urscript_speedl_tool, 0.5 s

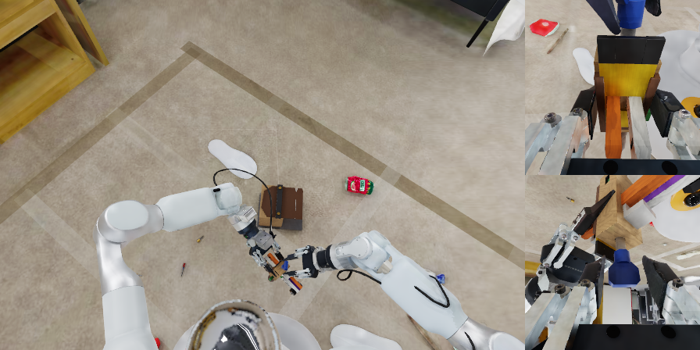R 89 1111 209, -71 70 -2, 3 0 -100, 37. L 77 1179 212, 59 45 -67, -71 -11 -70, 44. Camera 1531, 2 90 43, 100 -2 0

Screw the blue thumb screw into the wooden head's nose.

speedl(in_tool([-0.007, -0.001, -0.074, 0.00, 0.00, 0.00]), a=5) # right
rq_move(153) # right
speedl(in_tool([0.000, 0.000, 0.000, 0.00, 0.00, 0.00]), a=5) # left
rq_move(255) # left
